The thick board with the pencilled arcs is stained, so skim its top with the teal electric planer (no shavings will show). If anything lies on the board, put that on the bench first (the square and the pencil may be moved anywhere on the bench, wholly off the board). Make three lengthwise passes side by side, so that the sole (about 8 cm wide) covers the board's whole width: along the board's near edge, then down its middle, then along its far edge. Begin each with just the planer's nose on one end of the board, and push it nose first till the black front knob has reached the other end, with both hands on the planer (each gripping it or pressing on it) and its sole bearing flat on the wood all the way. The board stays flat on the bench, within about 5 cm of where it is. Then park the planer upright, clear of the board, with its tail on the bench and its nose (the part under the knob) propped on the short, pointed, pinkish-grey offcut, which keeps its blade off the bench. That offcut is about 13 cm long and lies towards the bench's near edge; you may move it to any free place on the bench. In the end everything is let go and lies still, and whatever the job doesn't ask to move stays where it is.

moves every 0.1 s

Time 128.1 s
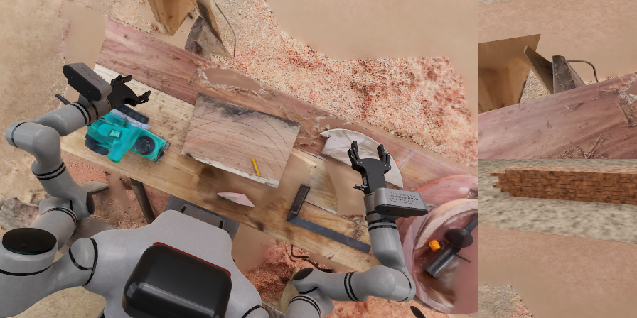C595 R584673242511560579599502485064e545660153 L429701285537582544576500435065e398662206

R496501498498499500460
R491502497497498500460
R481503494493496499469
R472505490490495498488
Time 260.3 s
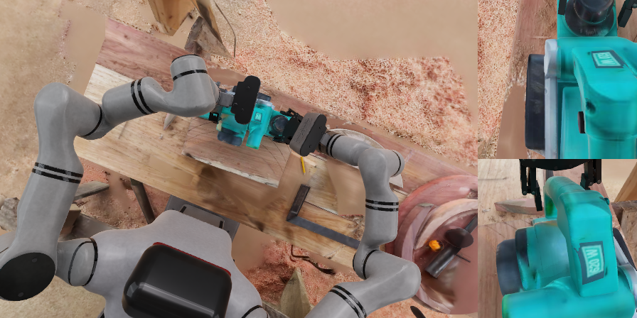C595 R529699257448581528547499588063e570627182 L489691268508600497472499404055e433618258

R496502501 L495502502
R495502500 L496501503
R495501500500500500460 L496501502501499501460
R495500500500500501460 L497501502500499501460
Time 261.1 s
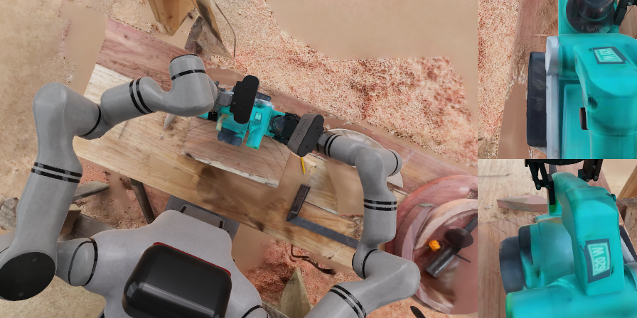C595 R529699256449582527546500589044e570628182 L488692269508600498472500404034e432618258

R498499504 L497501500
R498499504 L497501500
R498499504 L498501500
R498499504 L498501500
R498499504 L498501500
R498499504 L498501500
R498499504 L498501500
R498499504 L498501500
R498499504 L498501500
R498499504 L498501500
R498499504 L498501500
R498499504 L498501500
R498499504 L498501500
R498498504 L498500500
R498497504 L498499500
R498494504 L498496500
R498491504 L498494500
R498488504 L498490501
R500484505 L500486503
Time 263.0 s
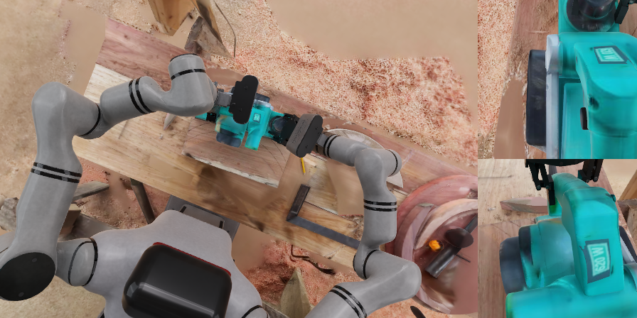C595 R528698256448582526546501589044e570627182 L487690268506600497473499404034e432618258

R495484508 L496486505
R491486509 L491488506
R489489509 L490490506
R488492510 L489493507
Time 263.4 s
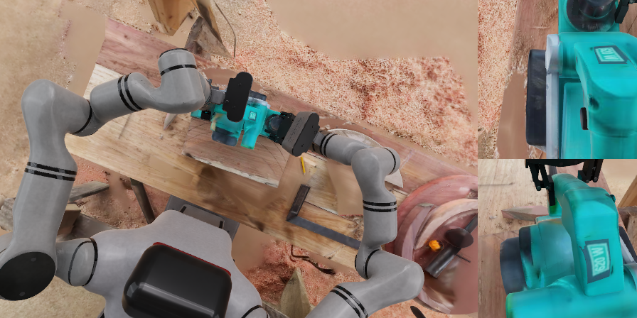C595 R524695257448582526546501589044e570626183 L484687269506600497473499404034e429616259

R487494510 L488495507
R486495510 L486496507
R486495510 L486496507
R485495510 L486496507
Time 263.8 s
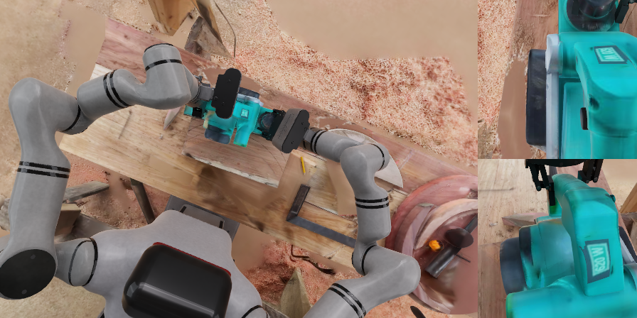C595 R519695259448582526546500589044e569626185 L478687271506600497473499404034e424617260

R490495509 L491495506
R490496509 L491495506
R488496509 L489496507
R486496510 L487496507
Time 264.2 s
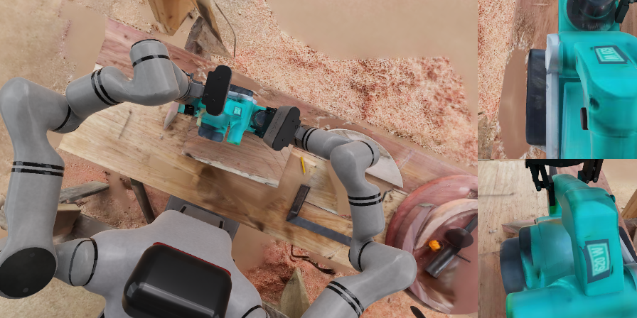C595 R514695260448582526546500589044e567627187 L473687272506600497473499404034e419617260

R486496509 L487495507
R486495510 L487495508501501499490
R486496510 L487495507
R486496510 L487495507
